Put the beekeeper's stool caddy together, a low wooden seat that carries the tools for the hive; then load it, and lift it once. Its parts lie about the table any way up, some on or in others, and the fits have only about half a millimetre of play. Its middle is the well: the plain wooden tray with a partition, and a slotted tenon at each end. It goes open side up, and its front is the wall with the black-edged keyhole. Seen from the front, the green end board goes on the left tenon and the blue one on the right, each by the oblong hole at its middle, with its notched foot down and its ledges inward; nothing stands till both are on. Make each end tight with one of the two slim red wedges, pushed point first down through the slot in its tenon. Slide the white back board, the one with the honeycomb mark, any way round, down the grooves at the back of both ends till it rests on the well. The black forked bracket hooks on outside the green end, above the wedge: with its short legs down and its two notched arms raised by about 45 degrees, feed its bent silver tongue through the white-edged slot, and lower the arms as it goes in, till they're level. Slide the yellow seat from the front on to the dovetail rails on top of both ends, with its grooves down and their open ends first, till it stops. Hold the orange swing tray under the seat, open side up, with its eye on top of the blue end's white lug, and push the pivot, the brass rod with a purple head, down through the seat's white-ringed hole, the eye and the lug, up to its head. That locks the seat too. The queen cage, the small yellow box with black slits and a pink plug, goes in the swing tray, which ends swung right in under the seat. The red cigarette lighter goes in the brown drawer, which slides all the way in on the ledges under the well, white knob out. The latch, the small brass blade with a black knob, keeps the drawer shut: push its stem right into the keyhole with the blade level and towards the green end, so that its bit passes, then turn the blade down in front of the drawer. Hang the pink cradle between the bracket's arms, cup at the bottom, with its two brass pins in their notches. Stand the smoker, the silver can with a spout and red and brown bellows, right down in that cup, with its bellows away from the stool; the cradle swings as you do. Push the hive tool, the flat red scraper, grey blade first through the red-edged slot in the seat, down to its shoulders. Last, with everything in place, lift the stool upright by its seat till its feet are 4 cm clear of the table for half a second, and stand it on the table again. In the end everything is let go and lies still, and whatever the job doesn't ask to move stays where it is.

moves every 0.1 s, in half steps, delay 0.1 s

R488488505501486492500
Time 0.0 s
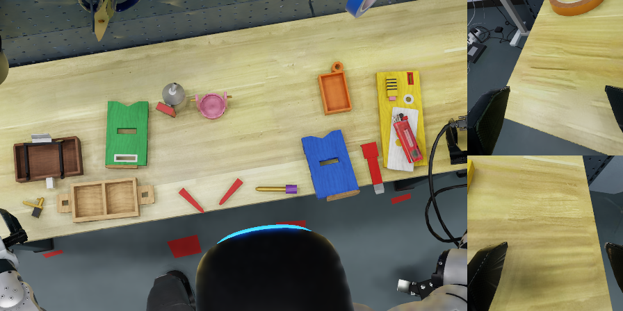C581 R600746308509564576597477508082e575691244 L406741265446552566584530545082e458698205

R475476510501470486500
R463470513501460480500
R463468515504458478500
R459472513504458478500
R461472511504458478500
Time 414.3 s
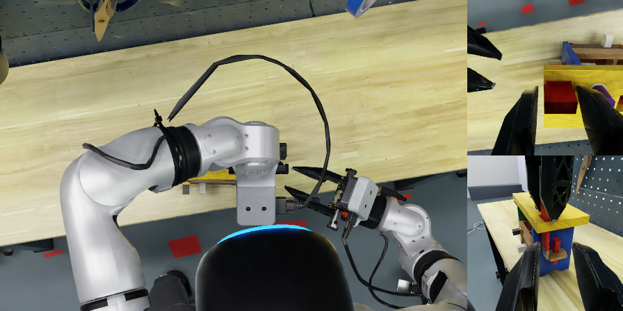C581 R523723279407500537537500593026e572695236 L508723284499600501400500499033e470658269

L492446499498486498500
L490450497494474494500
L484466501494462494511
L484480503495460492511
L482490505495458492514
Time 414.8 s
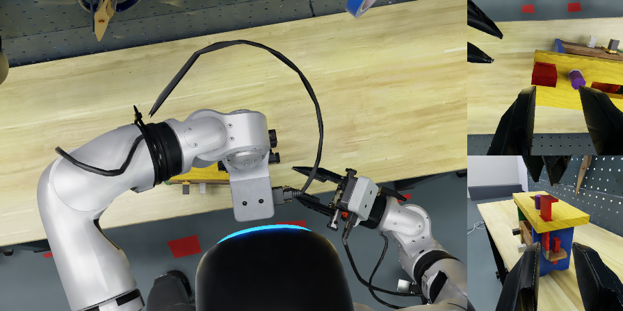C581 R523723279407500537537500593026e572695236 L504715284501600498402501483039e465654268

L482492505495458492508
L482496503494458494511
L484498503494458494508
L482500503495456492512
L482500505495456492508
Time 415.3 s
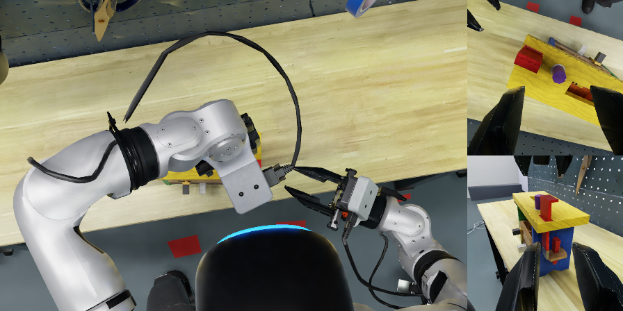C581 R523723279407500537537500593026e572695236 L499714284506600495412503453058e460653266

L482500505495456492512
L482502505495458492508
L482504505495456492512
L481504507494456494508
L481504507494458494509
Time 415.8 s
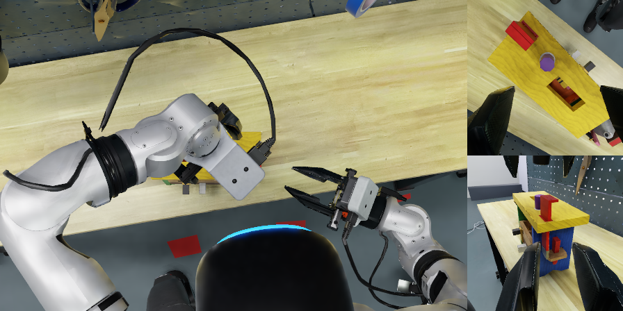C581 R523723279407500537537500593026e572695236 L494715284512599493433504426075e454654263

L479506507496458494505
L479508507497456492500
L479508507497456492500
L479508507494456494500
L479510507494458494500
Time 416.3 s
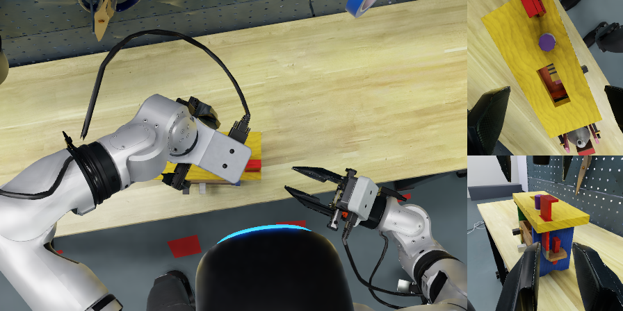C581 R523723279407500537537500593026e572695236 L489717285519598494460502408081e451656260

L481510507496460494500
L481510509498464494500
L485508509498470496500
L487508507498474496500
L485508507498474496500
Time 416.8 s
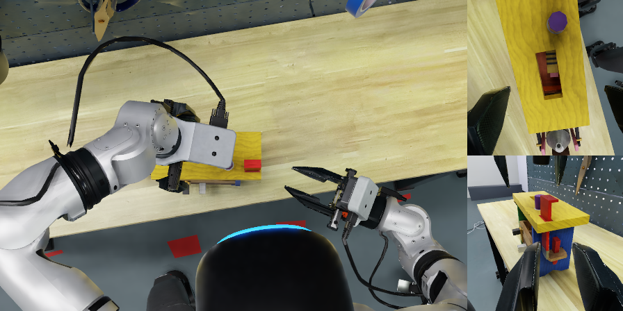C581 R523723279407500537537500593026e572695236 L486719285523597496485499401081e448658258

L485508507498474496500
L487506507498478498500
L492504505500486498500
L496500504502494500500
L498500504
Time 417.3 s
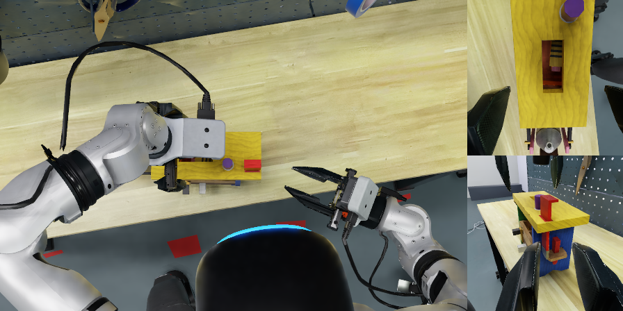C581 R523723279407500537537500593026e572695236 L484721285526597497499497400081e447659257

hold
hold
hold
hold
hold
hold
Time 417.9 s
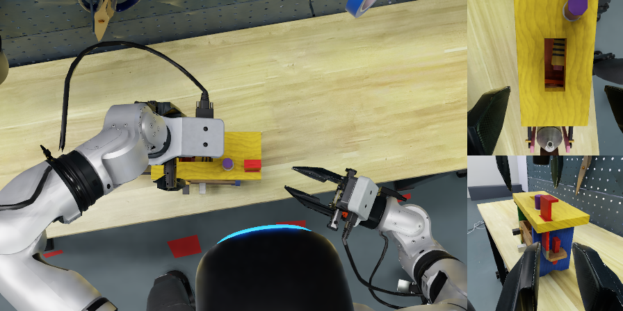C581 R523723279407500537537500593026e572695236 L484721285526597498500498400081e447659257

hold
L502506500
L504512500
L504516502
L504516502
L504516502
L504516500
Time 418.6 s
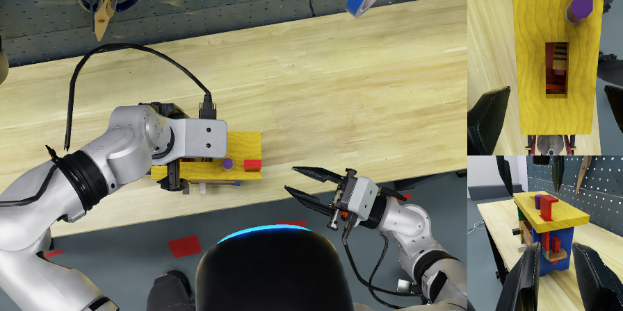C581 R523723279407500537537500593026e572695236 L485723286526597498500498400081e448661258

L504516500
L504518500
L504518500500500498500
L504518500
L502512500
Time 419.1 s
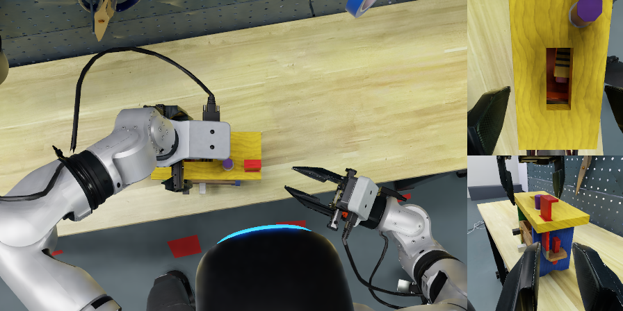C581 R523723279407500537537500593026e572695236 L486727286526596499500498400081e449663258

L502506500
hold
L500502498500502500460
L500502498500502500460
L500502500500500500460
